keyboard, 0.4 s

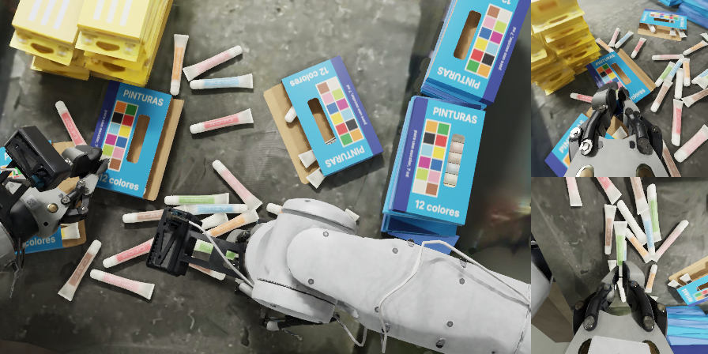R -27 1005 65, -28 96 7, 29 1 96, 4. L -206 1010 182, 67 42 62, 68 1 -74, 0. Camera 1051, 0 99 16, 100 0 0

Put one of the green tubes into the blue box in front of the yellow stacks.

R> a21 r4 w90 k1 q7 l4 x1
